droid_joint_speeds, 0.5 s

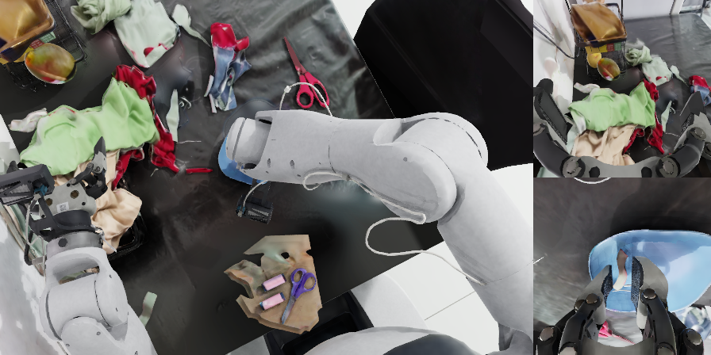R joints 19 -97 -63 -69 -42 -41 2, 433 -45 21, 0 0 -100, 67 74 0, 19. L joints 71 -82 -92 -118 74 -5 -52, 557 238 320, 95 -16 -26, -16 -99 1, 121. Camera 302 11 1107, 9 -5 -99, -45 -89 0

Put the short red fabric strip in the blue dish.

[0.16, 0.05, 0.05, -0.12, 0.22, -0.03, 0.11, 0.85, 0.00, 0.00, 0.00, 0.00, 0.00, 0.00, 0.00, 0.00]
